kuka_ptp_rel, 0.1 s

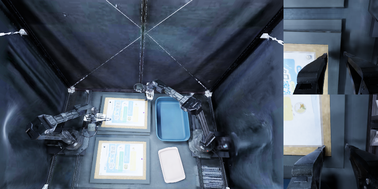R joints -47 39 -22 19 64 -52, 356 -46 39, -9 30 -95, 99 -2 -10, 37. L joints 47 -13 51 -12 58 141, 122 307 55, -21 -6 -97, -4 100 -5, 30. Camera -211 11 1238, 44 -2 -90, 2 -100 3

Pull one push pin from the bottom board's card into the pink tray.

R: PTP_REL {A1 2.24, A2 -3.48, A3 4.36, A4 -1.02, A5 -1.50, A6 2.64}
R: GRIP(25.8)
L: PTP_REL {A1 -4.86, A2 -5.28, A3 2.20, A4 0.44, A5 -2.26, A6 -8.58}
L: GRIP(0.0)
